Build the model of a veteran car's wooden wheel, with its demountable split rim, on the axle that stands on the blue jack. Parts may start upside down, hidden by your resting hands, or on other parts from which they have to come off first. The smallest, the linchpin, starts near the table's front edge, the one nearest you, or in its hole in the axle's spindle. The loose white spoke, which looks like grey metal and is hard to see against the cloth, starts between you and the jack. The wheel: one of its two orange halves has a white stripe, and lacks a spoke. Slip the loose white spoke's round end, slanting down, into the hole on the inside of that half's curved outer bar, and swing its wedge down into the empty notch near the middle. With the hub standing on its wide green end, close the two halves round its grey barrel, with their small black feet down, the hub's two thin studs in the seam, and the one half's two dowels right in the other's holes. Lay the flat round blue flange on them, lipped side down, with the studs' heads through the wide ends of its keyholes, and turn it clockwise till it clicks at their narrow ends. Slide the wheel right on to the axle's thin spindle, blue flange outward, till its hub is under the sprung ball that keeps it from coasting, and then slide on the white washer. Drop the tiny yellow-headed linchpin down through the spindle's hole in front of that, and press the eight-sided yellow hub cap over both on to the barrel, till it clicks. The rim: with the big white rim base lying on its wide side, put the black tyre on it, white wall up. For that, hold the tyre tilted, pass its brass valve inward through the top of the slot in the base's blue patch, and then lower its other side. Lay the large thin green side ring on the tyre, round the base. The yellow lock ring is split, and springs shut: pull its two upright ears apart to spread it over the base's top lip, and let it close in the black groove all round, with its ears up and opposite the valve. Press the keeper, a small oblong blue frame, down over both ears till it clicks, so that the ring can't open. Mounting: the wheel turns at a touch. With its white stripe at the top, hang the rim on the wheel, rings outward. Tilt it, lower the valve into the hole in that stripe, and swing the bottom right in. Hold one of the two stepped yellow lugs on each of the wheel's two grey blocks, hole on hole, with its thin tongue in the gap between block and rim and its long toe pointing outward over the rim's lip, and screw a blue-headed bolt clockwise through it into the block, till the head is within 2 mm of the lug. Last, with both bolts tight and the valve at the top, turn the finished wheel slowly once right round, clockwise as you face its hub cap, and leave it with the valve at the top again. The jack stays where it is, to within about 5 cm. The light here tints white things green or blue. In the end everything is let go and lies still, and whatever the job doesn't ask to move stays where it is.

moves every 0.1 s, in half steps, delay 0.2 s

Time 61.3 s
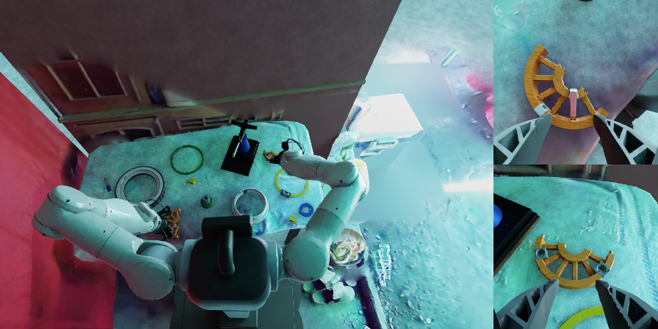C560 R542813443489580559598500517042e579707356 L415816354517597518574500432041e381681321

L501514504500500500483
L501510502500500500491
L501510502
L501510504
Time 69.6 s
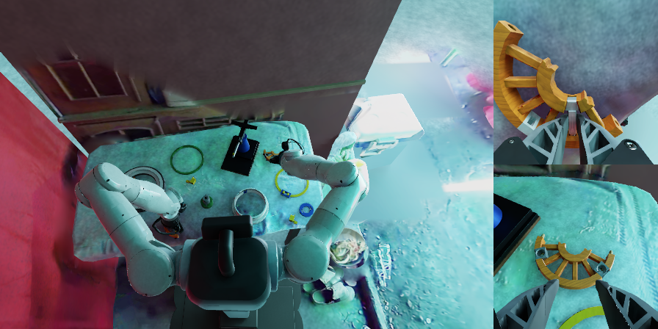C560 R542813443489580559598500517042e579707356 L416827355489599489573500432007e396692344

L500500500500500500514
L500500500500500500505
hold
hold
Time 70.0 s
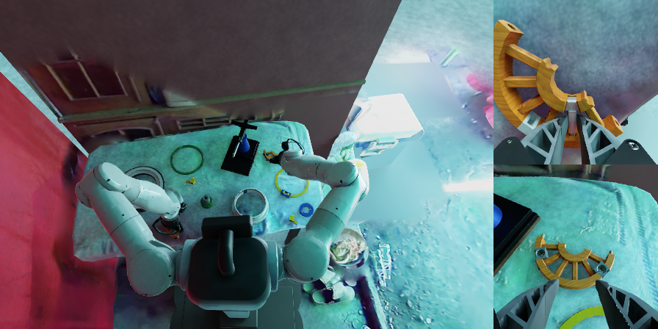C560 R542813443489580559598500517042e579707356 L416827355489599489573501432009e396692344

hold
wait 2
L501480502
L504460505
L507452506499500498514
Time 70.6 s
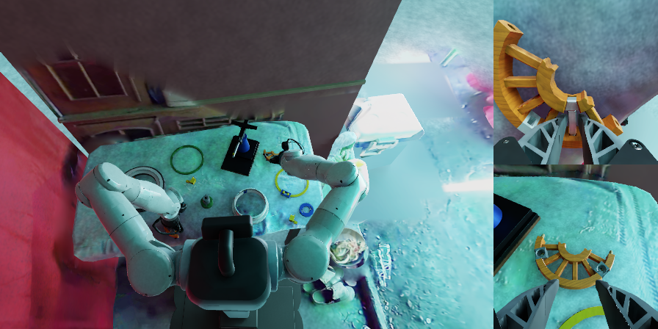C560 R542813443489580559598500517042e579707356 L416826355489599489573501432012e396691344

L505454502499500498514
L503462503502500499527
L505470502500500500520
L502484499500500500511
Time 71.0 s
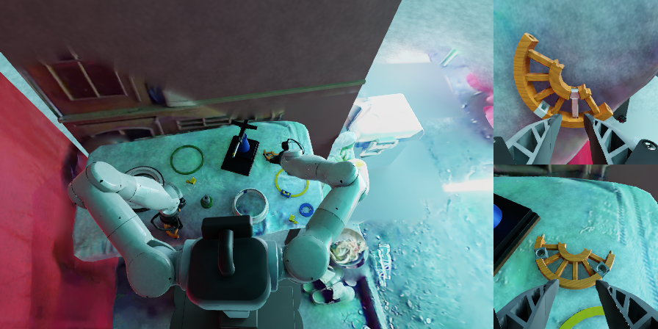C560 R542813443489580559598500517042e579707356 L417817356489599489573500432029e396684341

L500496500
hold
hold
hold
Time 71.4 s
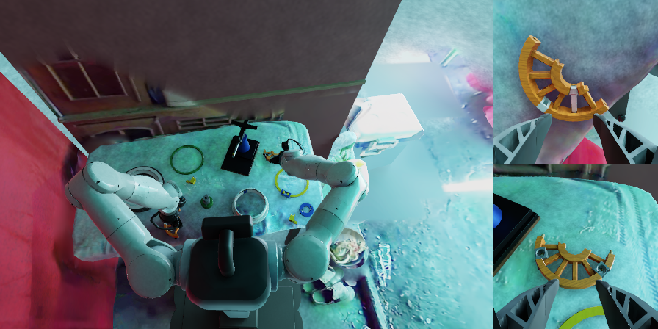C560 R542813443489580559598500517042e579707356 L417814356489599489573500432044e396682340

R497522514499498498480
R495540526499498498480
R495538521500500500490
R498530518500502500493
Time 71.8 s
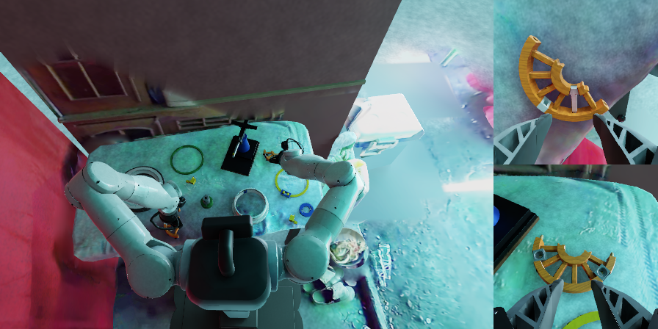C560 R542815445489580559598500518027e577709357 L417814356489599489573500432044e395682340

R496526519500500500494
R496522517
R501518513
R497516510
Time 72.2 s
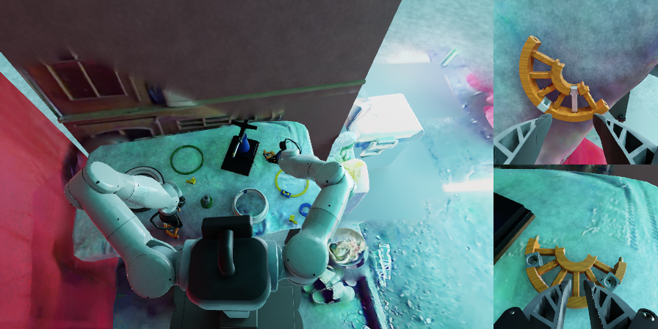C560 R541821449489580559598500518017e572715360 L417814356489599489573501432044e395682339

R497510503
R497508503
R498508507
R498510505
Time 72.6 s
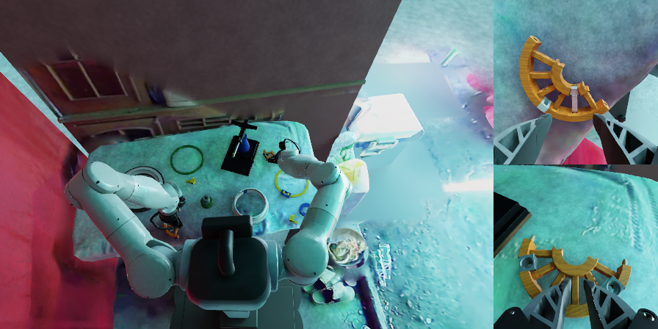C560 R541824450489580559598499518017e570717361 L417814356489599489573501432044e395682339

R498510505
R496510506
R497506503
hold
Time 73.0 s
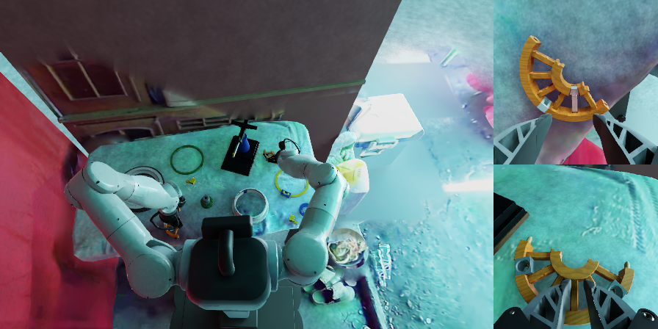C560 R541826452489580559598499518017e568719361 L417814356489599489573501432044e395682339

R500502500498500501484
R498502501498500501484
R498500501500500500494
R497500499500500500494e507506495
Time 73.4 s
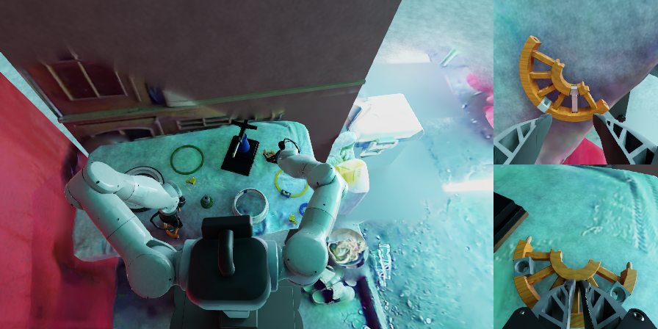C560 R541826452489580559598500518008e568720361 L417814356489599489573501432044e395682339

R499500498500500500494e507506495
hold
hold
hold
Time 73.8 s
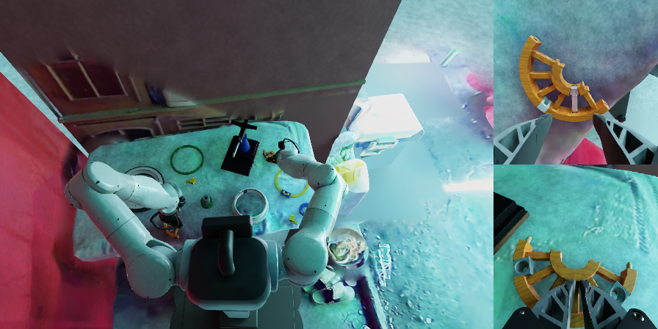C560 R541826452489580559598500518008e568720361 L417814356489599489573501432044e395682339

hold
R500470500
R500440500
R471422485
R443424462
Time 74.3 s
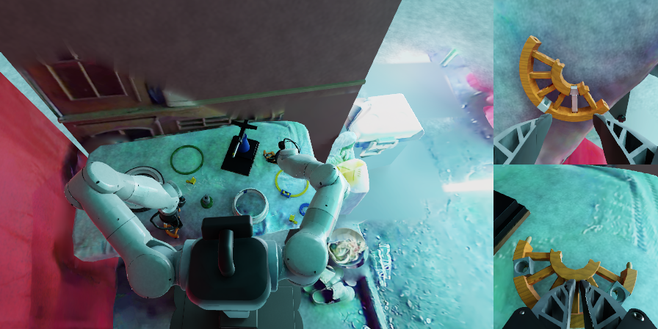C560 R541823451490581558598500518008e570718361 L417814356489599489573501432044e395682339

R429448454501482504494e532468484
R439466463501466504494e528484483
R451482461498462501494
R451482465500462500494
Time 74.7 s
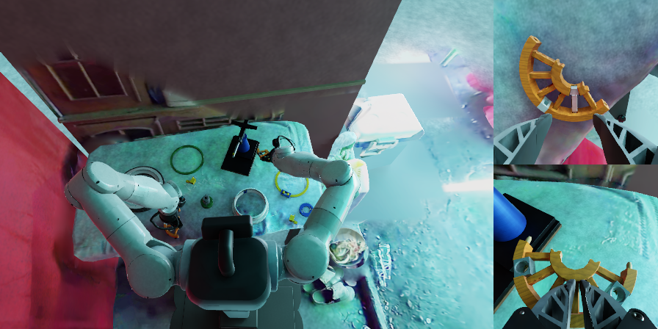C560 R532811445487580559597499523008e576710359 L417814356489599489573501432044e395682339

R452488463500462500494
R451490461500462500494
R448490458500462500494
R448492458502464499494e505498496
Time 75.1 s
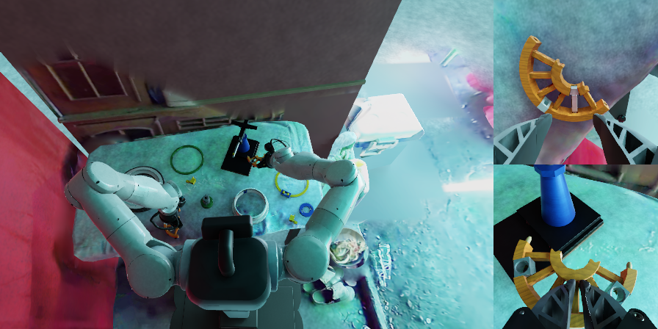C560 R520809436468580551585500553008e578706357 L417814356489599489573501432044e395682339

R445494457502462499494e504502499
R442496454499462503494
R465496475498480501494
R466496477500480500494
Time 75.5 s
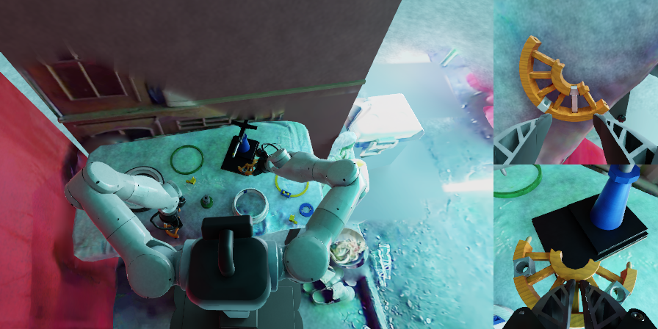C560 R509808426456580540567500574008e578705357 L417814356489599489573501432044e395682339

R452498465502468499494
R464498473503476501494
R467498474501478502494
R454500464500468500494
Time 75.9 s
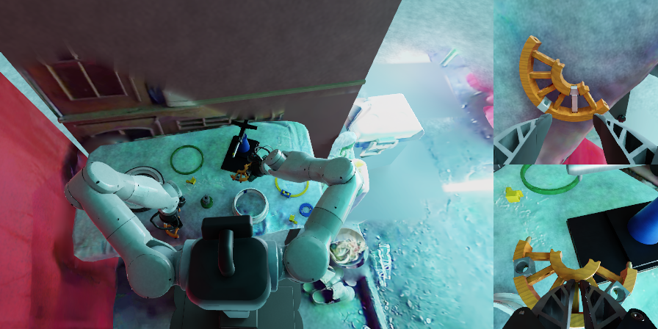C560 R501808420449580531552500585008e576704358 L417814356489599489573501432044e395682339

R466498477502478499494e491508505
R471500479502478499494e493510505
R454504464500468500494
R444504459501462502494
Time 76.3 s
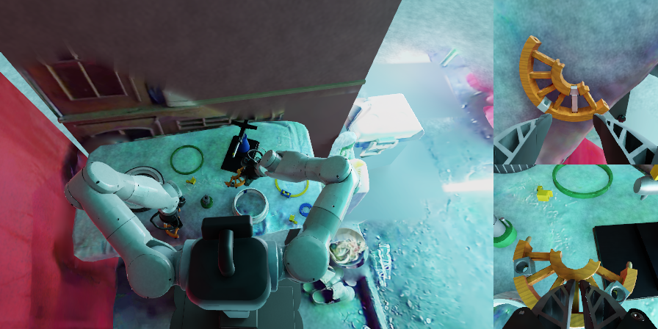C560 R494808413444580521535500594008e573705360 L417814356489599489573501432044e395682339

R447504462501462502494
R454510464500464500494
R455510466500464500494
R460512468502462499494
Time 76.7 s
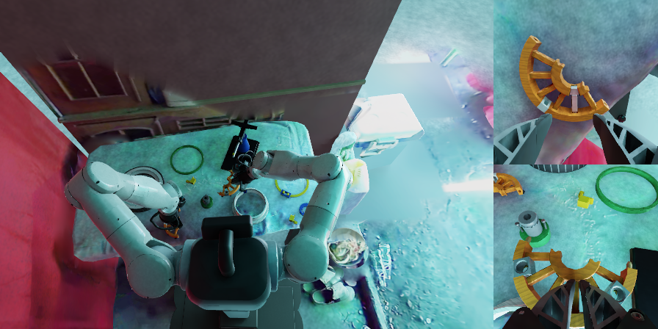C560 R483809404440580505509500600008e567706363 L417814356489599489573501432044e395682339

R462514472502462499494e464524512
R463520471500470500494e465530509
R460520474501480502494
R467518476500482500494
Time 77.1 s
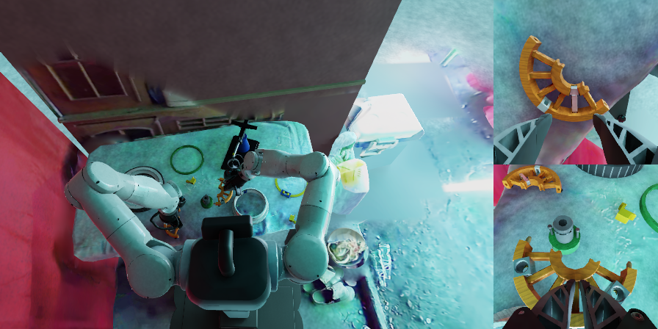C560 R475812397442580489481500598008e558708366 L417814356489599489573501432044e395682339

R481512488500488500494
R488514496
R490518497
R489520498
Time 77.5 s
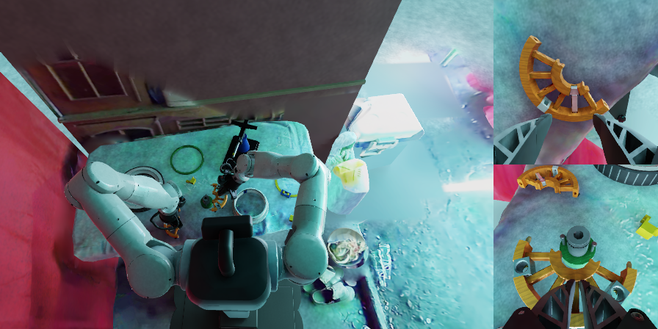C560 R469815393443580482471500596008e553712367 L417814356489599489573501432044e395682339

R492516501
R494512500
R494510500
R494510500
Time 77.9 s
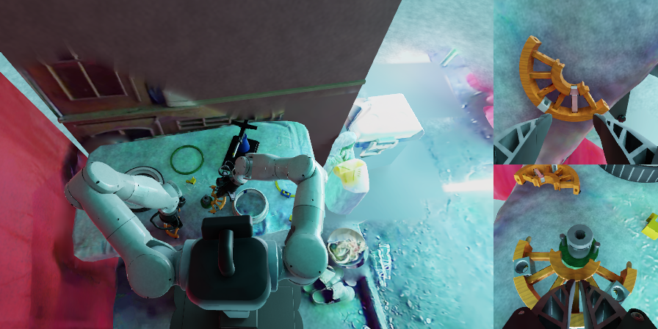C560 R467818392443580482471500596008e550715367 L417814356489599489573501432044e395682339

R496510501e501516497
R496510501e501516497
R496506501
hold
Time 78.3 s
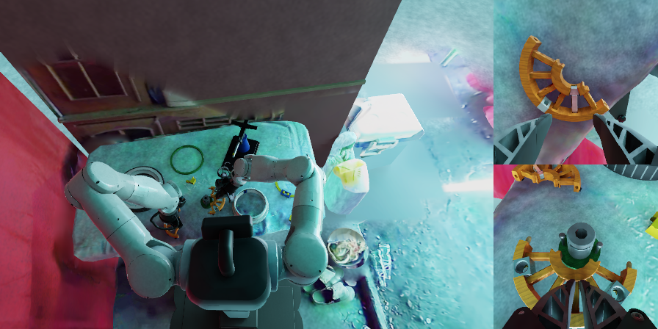C560 R466821391443580482470500596008e550716367 L417814356489599489573501432044e395682339

hold
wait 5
L498500507502500499500e499500498
L491502521509500495500e493498492
L481506539517500489500e482494481
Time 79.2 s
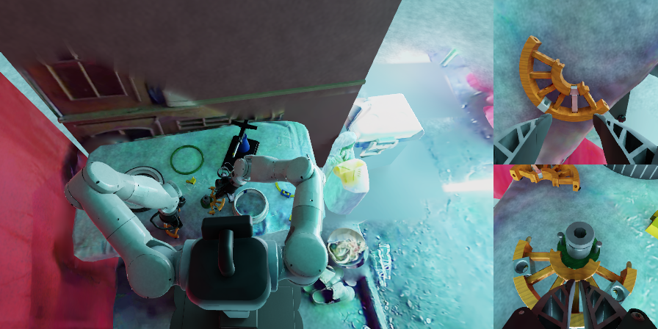C560 R466821392443580483471500596008e550718367 L417814356489599489573501432044e395682339

L471504554524502484500e475494473
L468500557526506479500e471494464
L464496552528510477500e467494459
L466492541527516475500e466498455
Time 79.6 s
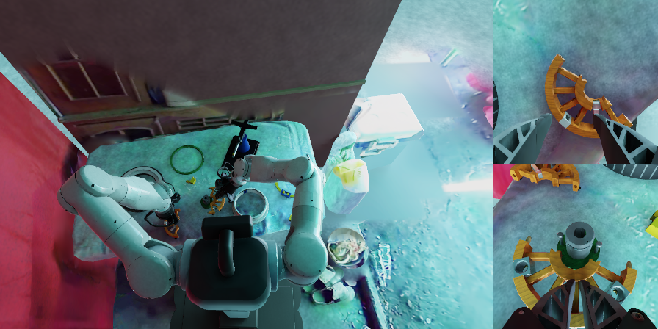C560 R466821392443580483471500596008e550718367 L413815365499600504571503430044e391681335

L472490521524522474500e465500451
L478490500521528475500e466504451
L484490476516532475500e469506452
L493492458510532477500e473506457
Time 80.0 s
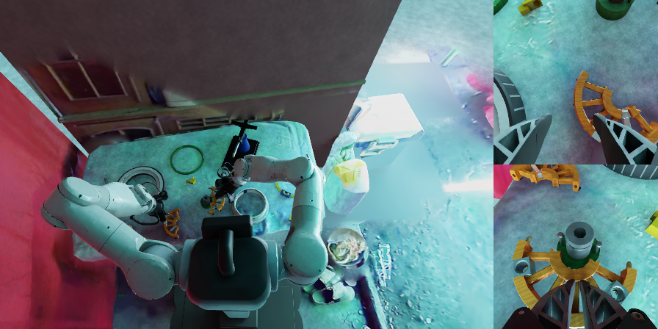C560 R466821392443580483471500596008e550718367 L408814372518596520563504422044e385681327

L495494446506530481500e477508462
L498496445502528482500e482508468
L499498453499522487500e487508477
L498500471500512494500e492504486
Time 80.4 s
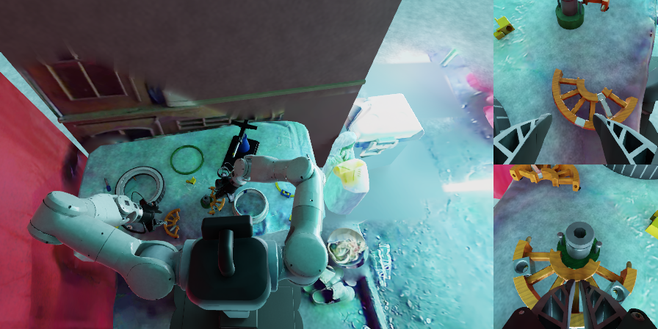C560 R466821392443580483471500596008e550718367 L407812363542589520540502408044e379682317

L498500490e498502494
hold
hold
hold
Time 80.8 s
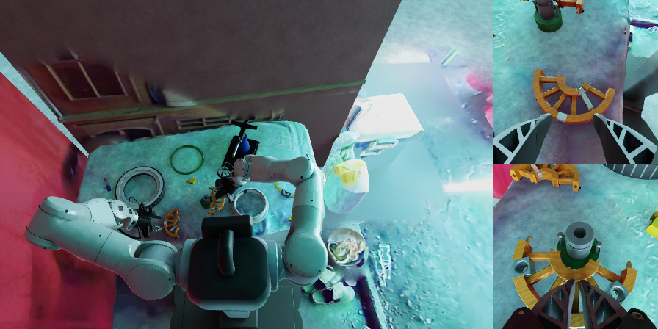C560 R466821392443580483471500596008e550718367 L407812358547587516533500406044e377684314

hold
L505510502500500500485
L511520502500500500485
L511524502500500500491
L507518502
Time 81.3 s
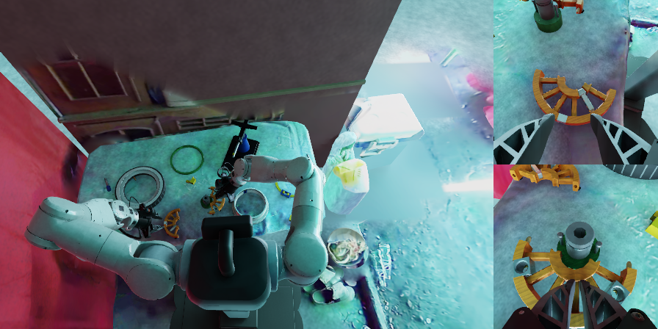C560 R466821392443580483471500596008e550718367 L408813358548586516533500405035e377685314

L505516502501500502485
L508518503499500503486
L510518503498500501492
L507516502
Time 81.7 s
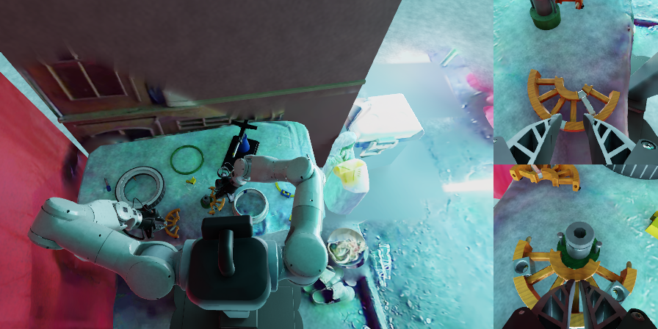C560 R466821392443580483471500596008e550718367 L410817358547587516532500405020e376688315

L507516502
L504510500
L503508501
L503510503
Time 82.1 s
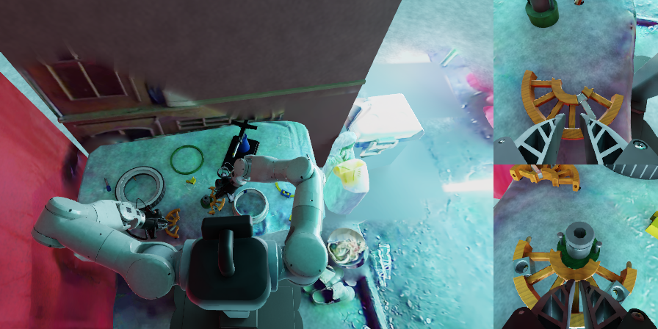C560 R466821392443580483471500596008e550718367 L412820359547587516532500405016e376691317

L504512500
L504510500
L503510501
L503508501
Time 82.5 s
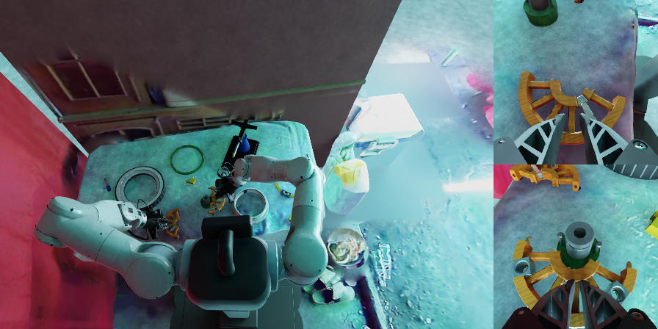C560 R466821392443580483471500596008e550718367 L413821359547587516532500405016e376692318

L503508501
L503508501
L503508501
L503508501
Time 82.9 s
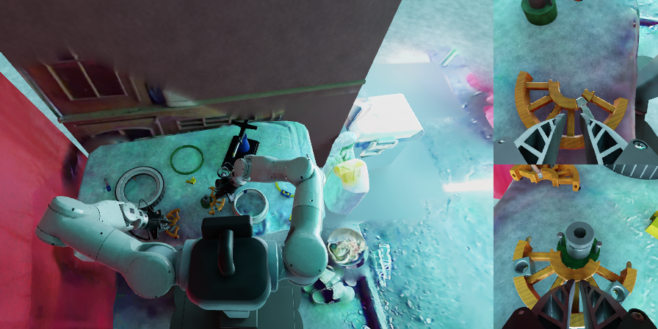C560 R466821392443580483471500596008e550718367 L413823359547587516532500405016e376694319

L501506502
L501506502
L503506501
L503508501
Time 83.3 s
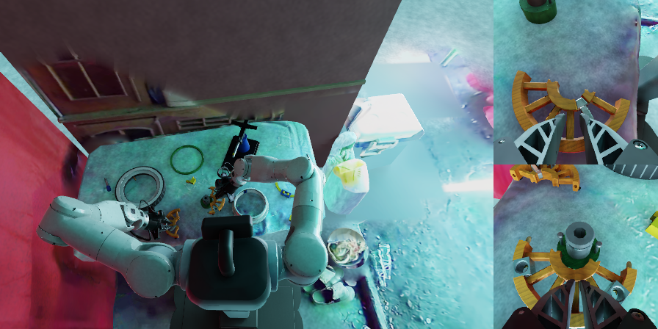C560 R466821392443580483471500596008e550718367 L414824359548587516532500405016e376695319

L503508503
L503508503
L501504502
hold
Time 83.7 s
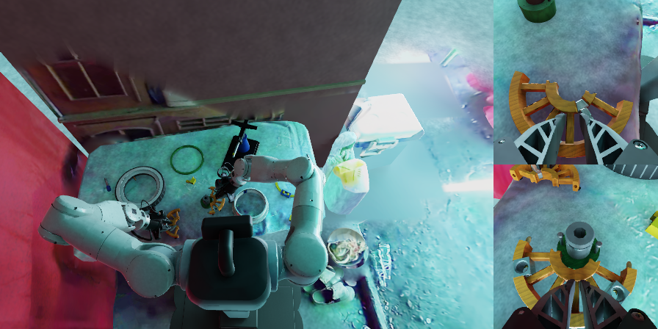C560 R466821392443580483471500596008e550718367 L415825360547587516532500405016e376696320

hold
L500502500500498500484
L500502500500498500484
L500502500500500500493
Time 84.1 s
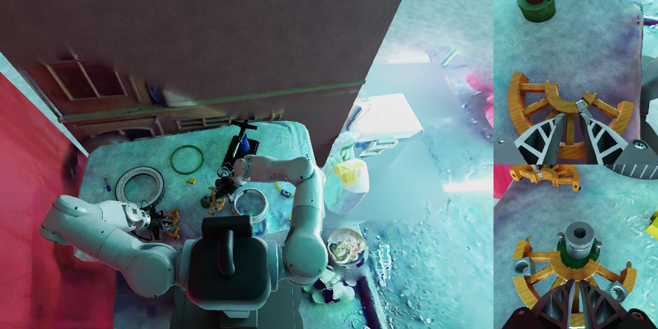C560 R466821392443580483471500596008e550718367 L415826360547587516532500405012e376696320

L500502500500500500493
L500502500500500500493
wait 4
L499472498
L499440498
L503456503
L505488502
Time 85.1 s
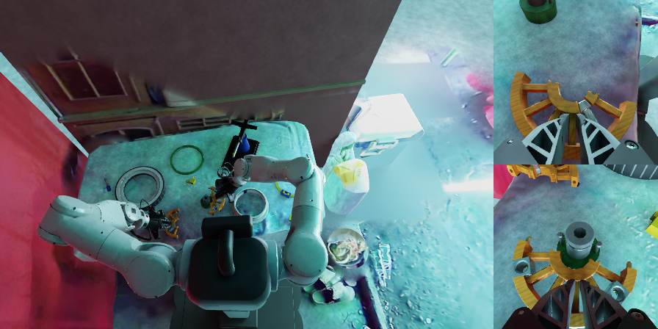C560 R466821392443580483471500596008e550718367 L414822360547587516532500405008e376694319

hold
hold
L502498516499500503493e508496514
L514494561500500506493e529492553
L548494610503504507493e555496595
